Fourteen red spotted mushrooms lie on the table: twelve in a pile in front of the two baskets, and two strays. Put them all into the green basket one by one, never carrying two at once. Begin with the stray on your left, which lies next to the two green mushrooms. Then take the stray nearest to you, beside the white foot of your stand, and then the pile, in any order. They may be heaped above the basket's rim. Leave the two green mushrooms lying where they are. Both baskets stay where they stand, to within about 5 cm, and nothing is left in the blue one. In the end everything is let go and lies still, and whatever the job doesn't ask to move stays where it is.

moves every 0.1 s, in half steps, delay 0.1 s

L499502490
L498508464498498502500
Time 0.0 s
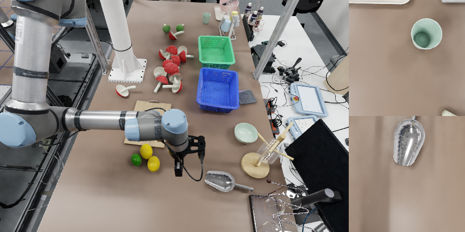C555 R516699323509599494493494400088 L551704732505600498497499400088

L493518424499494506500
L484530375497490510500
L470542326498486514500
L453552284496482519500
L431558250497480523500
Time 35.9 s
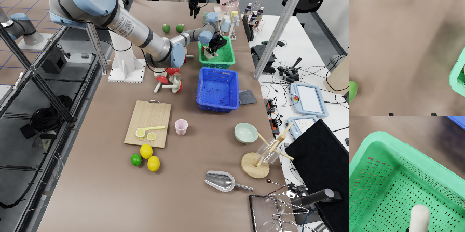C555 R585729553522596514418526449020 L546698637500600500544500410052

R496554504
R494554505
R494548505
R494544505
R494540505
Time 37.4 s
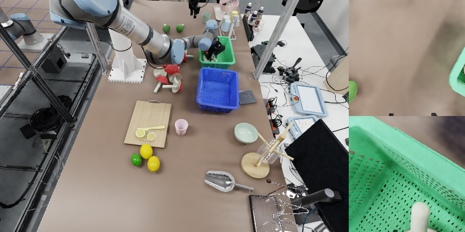C555 R585740554522596514418526449052 L546698637500600500544500410052

R491464491
R493458491
R494456487
R492456485
R492456483
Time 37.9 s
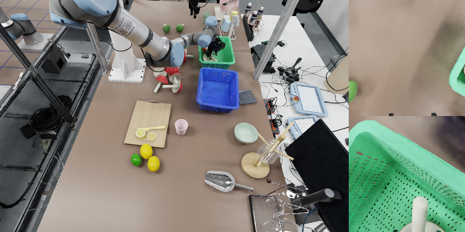C555 R584734554522596514418526449052 L546698637500600500544500410052

R492458483
R492458479
R493460477
R493460473
R493460473
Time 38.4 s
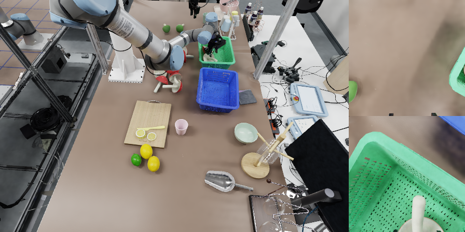C555 R583727552522596514418526449052 L546698637500600500544500410052

R491462471
R490462469
R491472473
R494482479
R496492484
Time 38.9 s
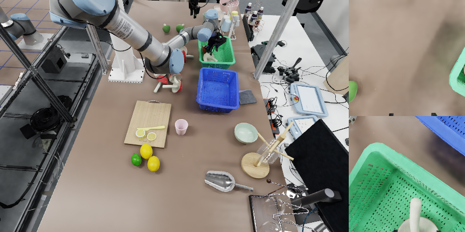C555 R582721548522596514418526449052 L546698637500600500544500410052

R497498490
R497500492
R497502494
R500502496
hold
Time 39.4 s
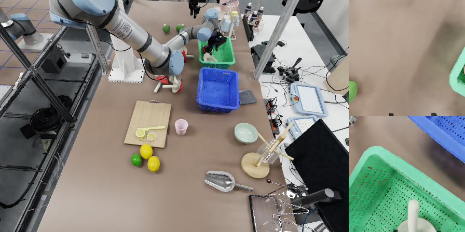C555 R581720547522597514418526449052 L546698637500600500544500410052

hold
hold
R504502496498498500500
R509502477
R522502449494494499500
R534500412490490499500
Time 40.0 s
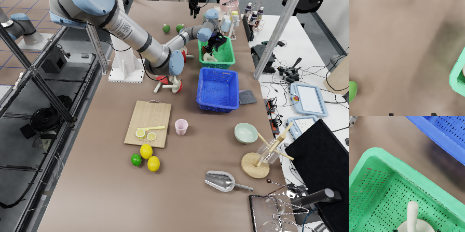C555 R582720545522597513418526449052 L546698637500600500544500410052

R548498372488486497500
R559496332484482498500
R568492291482480498500
R572486254478476499500
R556488302482482498500
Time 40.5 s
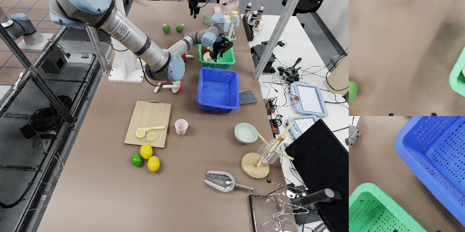C555 R589720525522597508422523441052 L546698637500600500544500410052

R553482276480478500500
R548476251480476500500
R537478296484480500500
R533470259482478502500
R525460227480476504500
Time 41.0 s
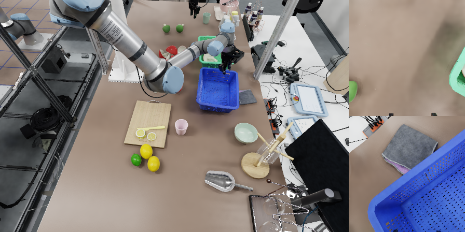C555 R598718491522598501430516431052 L546698637500600500544500410052

R517466277482480504500
R506456240480476504500
R493448211481474506500
R489456266485478506500
R473446233485476508500
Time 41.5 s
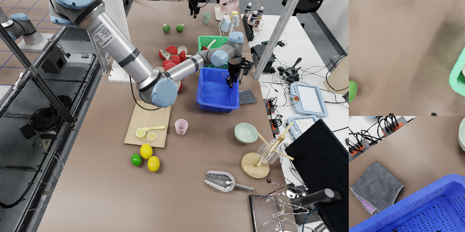C555 R600712452520598493438507422052 L546698637500600500544500410052

R455438213485474510500
R459448269487478508500
R438440243487476510500
R416432230487474512500
R427444285491480509500
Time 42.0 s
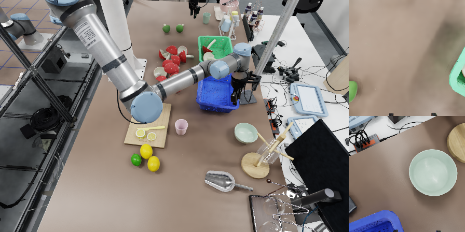C555 R594704413517598488449498414052 L546698637500600500544500410052

R404438265491476509500
R384432260493474511500
R402446310495480509500
R380440298497478510500
R360438299497476510500
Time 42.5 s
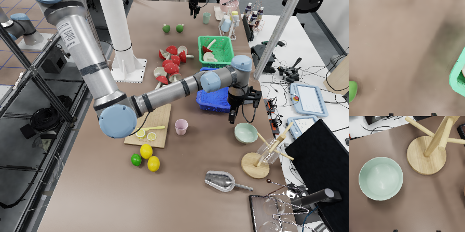C555 R580695378513598485460492409052 L546698637500600500544500410052

R385450342499480508500
R366446336501478508500
R351446342501476508500
R331444340503474508500
R317444346503474508500
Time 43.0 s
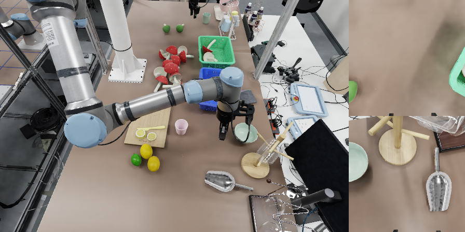C555 R561686351510599486471490405052 L546698637500600500544500410052

R315446360505474506500
R319452382507474505500
R330458403506476503500
R346464421506478501500
R364470439506482501500
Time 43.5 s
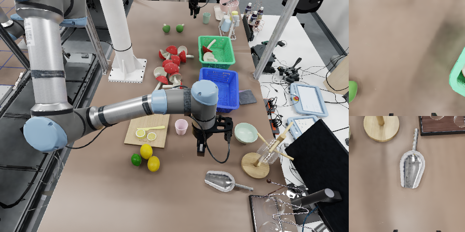C555 R534679331508599490484491402052 L546698637500600500544500410052

R386476455506484499500
R410482468504488500500
R435488479504492500500
R460492488502494500500
R477496495
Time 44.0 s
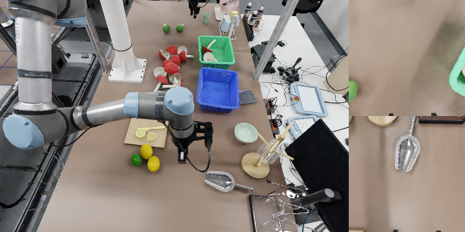C555 R517675324509599493491494401052 L546698637500600500544500410052

R490498497
R496498500
hold
hold
hold
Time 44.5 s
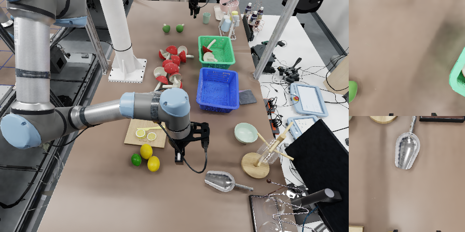C555 R515675323509599494493494400052 L546698637500600500544500410052

L505516477502504500500
L518558413506514501500
L524616322513530505500
L521608332511528505500
L504644256513538505500
L496612307510530503500
L471632248511536505500
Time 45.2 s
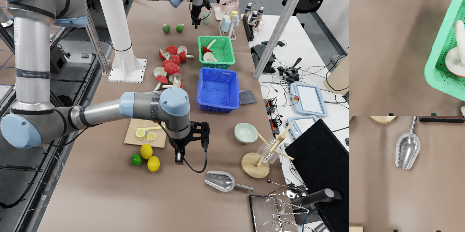C555 R515675323509599494493494400052 L549712616498600505533505406052

L471600304508528503500
L450606274508530503500
L445588301506526503500
L454564348504520502500
L466542399502514502500
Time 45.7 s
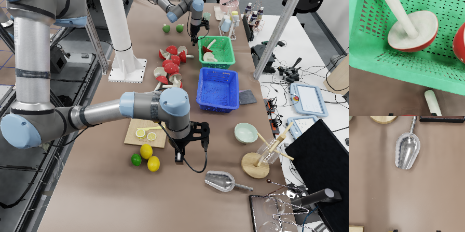C555 R515675323509599494493494400052 L545728584498599510518510402052

L479522442500508500500
L489512471
L494506485
L497504492
L498502496
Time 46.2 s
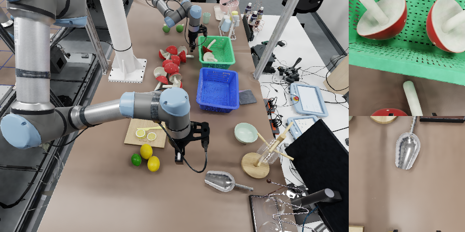C555 R515675323509599494493494400052 L542732575498599510513511401052

hold
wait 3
L502510500502500502500
L504522500504500504500
L506534497507500505500
L507538495507500505500
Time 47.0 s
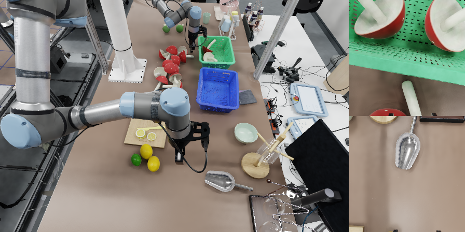C555 R515675323509599494493494400052 L542733574498599511513511401052

L504542498507502505500
L502544500507502505500
L500546502507502505500
L498548504507502505500
L499548506505502506500
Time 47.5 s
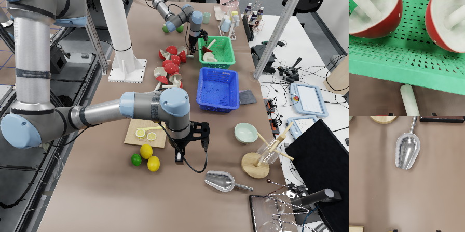C555 R515675323509599494493494400052 L542739574495599515512515402052

L497550506
L497550506
L497544506
L497540506
L497538506
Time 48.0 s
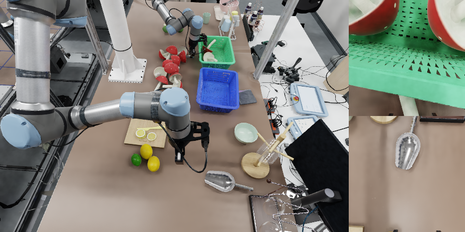C555 R515675323509599494493494400052 L542746575493598516511517402052

L497534508
L499530508
L499522506502500500460
L499516506502500500460
L498512504502500500460
